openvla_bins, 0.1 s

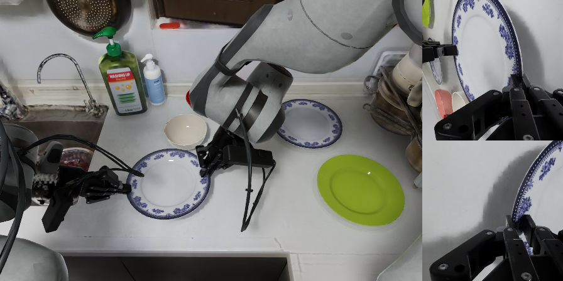R -13 85 808, -44 67 60, -86 -13 -49, 16. L -219 125 774, 80 21 57, -55 65 53, 5. Camera 722, -2 -65 -76

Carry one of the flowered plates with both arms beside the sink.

126 129 129 128 128 128 1 126 129 129 128 128 128 0
